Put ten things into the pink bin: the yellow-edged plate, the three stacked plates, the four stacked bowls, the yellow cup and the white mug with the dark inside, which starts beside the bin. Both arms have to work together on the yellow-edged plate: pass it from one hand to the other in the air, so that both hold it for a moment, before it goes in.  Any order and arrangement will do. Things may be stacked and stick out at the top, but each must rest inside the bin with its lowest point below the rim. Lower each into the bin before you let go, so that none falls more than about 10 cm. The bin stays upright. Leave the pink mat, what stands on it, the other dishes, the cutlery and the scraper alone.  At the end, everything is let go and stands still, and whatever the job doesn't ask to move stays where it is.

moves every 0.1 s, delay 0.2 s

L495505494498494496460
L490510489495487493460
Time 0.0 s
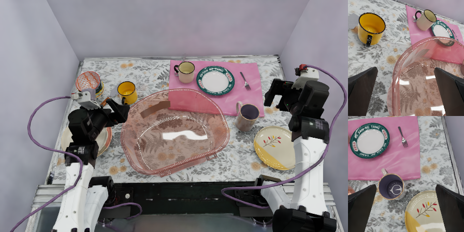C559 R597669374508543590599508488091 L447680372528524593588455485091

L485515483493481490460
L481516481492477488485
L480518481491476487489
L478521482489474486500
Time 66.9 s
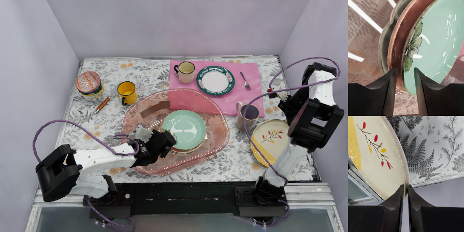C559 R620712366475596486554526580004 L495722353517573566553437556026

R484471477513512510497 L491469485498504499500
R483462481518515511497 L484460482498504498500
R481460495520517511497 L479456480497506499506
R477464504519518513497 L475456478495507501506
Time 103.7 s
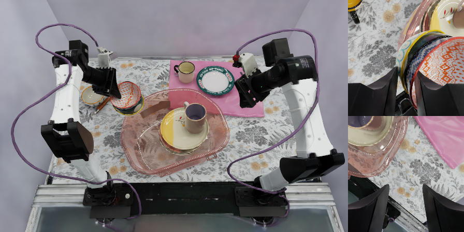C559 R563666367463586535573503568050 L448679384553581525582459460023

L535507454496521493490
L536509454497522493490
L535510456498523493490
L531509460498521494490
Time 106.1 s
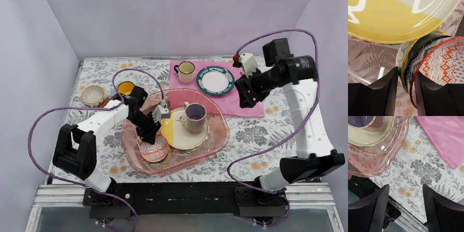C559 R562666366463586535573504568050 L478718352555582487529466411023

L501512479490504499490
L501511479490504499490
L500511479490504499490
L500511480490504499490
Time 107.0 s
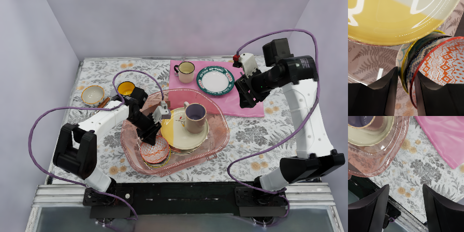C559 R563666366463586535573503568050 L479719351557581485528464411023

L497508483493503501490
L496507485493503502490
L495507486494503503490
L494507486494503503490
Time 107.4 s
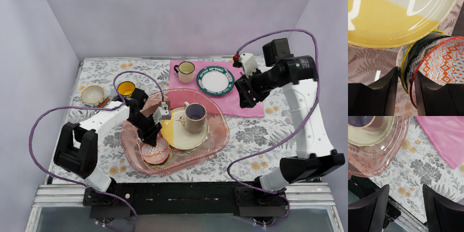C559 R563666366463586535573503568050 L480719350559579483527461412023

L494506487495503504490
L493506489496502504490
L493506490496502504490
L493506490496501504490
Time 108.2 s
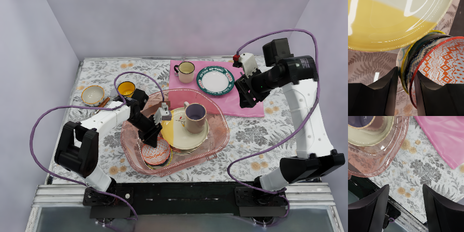C559 R563666366463586536573503568050 L481720349560578481525459412023

L492505493497501505490
L492505493498500505490
L492504494498500505490
L492504494498500505490
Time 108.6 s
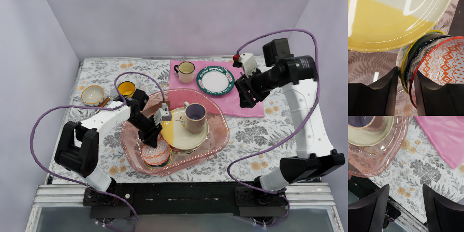C559 R563666366463586536573503568050 L481720348560578480524459412023

L492504495498500505490
L492504495498500505490
L492504495498500505522
L493504495499500505522
L493503497499500504521
L500497504
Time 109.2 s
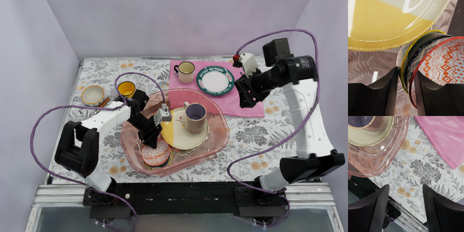C559 R563666366463586536573503568050 L479722346556580477525457413042

L504493508503499497500
L506493508503499496500
L506493508503499496500
L505483513503499496500
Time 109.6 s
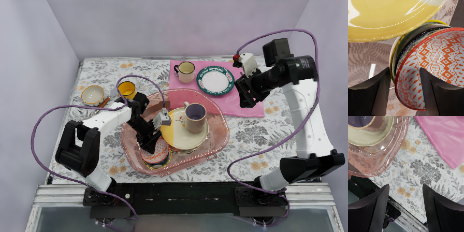C559 R563666366463586536573503568050 L477723345553581476526457414044

L504472518503499497500
L503461522503499497500
L500457521501500497500
L492457521500499499488
L488455521499498500488
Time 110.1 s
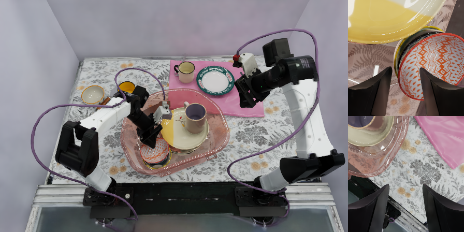C559 R563666366463586536573503568050 L479713351555581480526461412044

L477453527501495502490
L467452532503492504500
L461463531504491505500
L459474527504491507500
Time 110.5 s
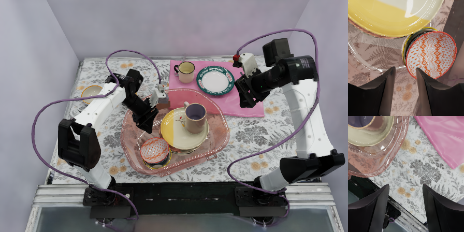C559 R563666366463586536573503568050 L476700359556581484529462412032

L461483523504492508500
L471490517503495507500
L470495521504494507500
L467500525505493507500
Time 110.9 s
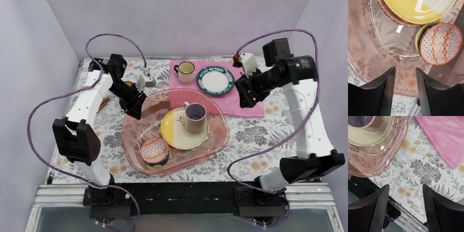C559 R563666366463586536573503568050 L465690369554584495541469414032

L461502532507491507500
L468502528507493506500
L468506529508493506500
L468509531509493506500
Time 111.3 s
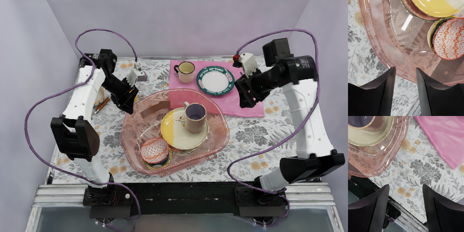C559 R563666366463586536573503568050 L456689375550587501549473417032

L463513536510491506500
L467512534510492506500
L468515535510493506500
L468519535510493506500
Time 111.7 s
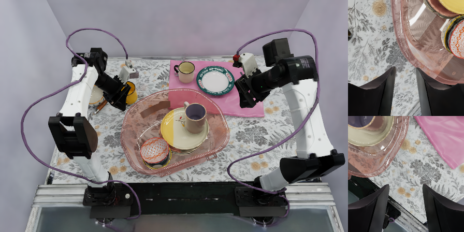C559 R563666366463586536573503568050 L449691380547588507555477420032

L464523538510492507500
L468522532508492506500
L468523533508492507500
L467523533509492507500
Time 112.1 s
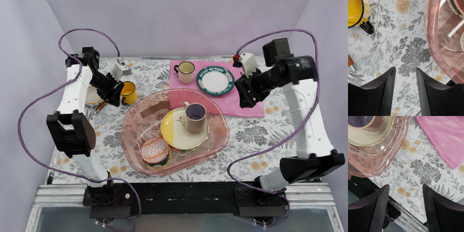C559 R563666366463586536573503568050 L439696389542589517563485424032

L462526537510490507500
L467523531508491506500
L466523533509491506500
L467522534509490506500
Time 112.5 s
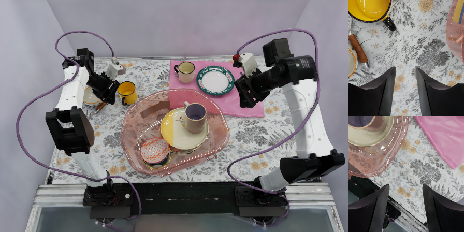C559 R563666366463586536573503568050 L433701394538590524568491427032

L465523534509490506500
L467522531508490506500
L470520528507491505500
L475516525507492505500
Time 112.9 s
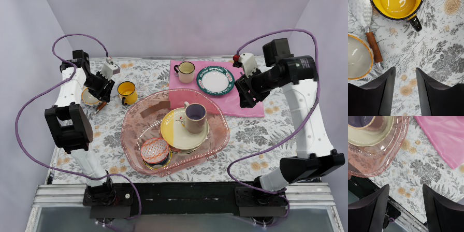C559 R563666366463586536573503568050 L426706401533589531572497431032

L478513523507492504500
L479512520506493504500
L481511517505493503500
L482511515505494503500
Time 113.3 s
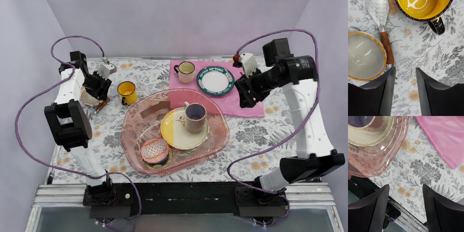C559 R563666366463586536573503568050 L421710406529589536576502435032

L483510514504494503500
L484510514504494503500
L484510514504494503500
L486509513504495503500
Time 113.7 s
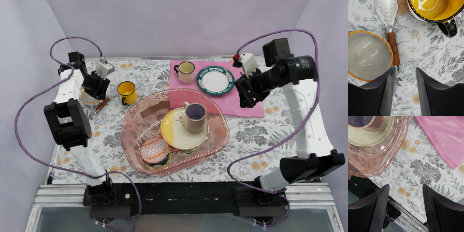C559 R563666366463586536573503568050 L418712409527588539577504437032

L488507511503495503500
L489506509503496502500
L490506507502496502500
L491505507503496502500
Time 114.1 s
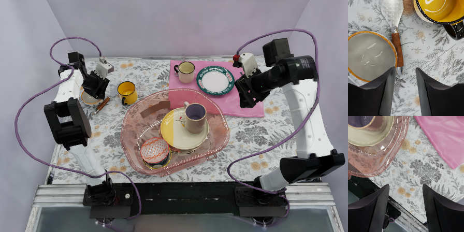C559 R563666366463586536573503568050 L417713410526588540578505438032

L491505507503496502500
L492505506502497502500
L494502505502498501500
L497500504
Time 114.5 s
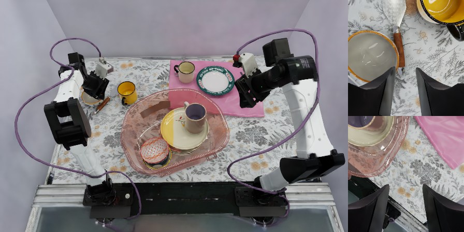C559 R563666366463586536573503568050 L416714411524588541579507440032

L499500502
hold
hold
hold
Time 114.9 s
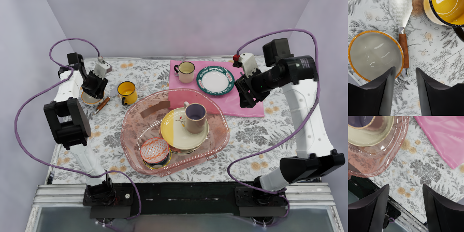C559 R563666366463586536573503568050 L414714412523587543580509441032

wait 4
L497507502
L493513506
L493524506
L494530507
L497527507
L498521508503502501500
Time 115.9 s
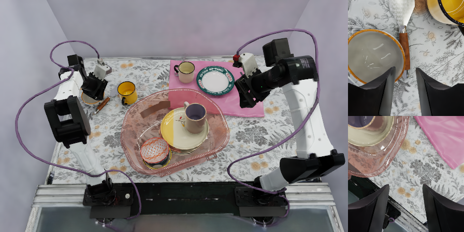C559 R563666366463586536573503568050 L413720412523588541581506442032

L497513510504502501500
L497508509504502501500
L498503508504502501500
L499500506503502501500
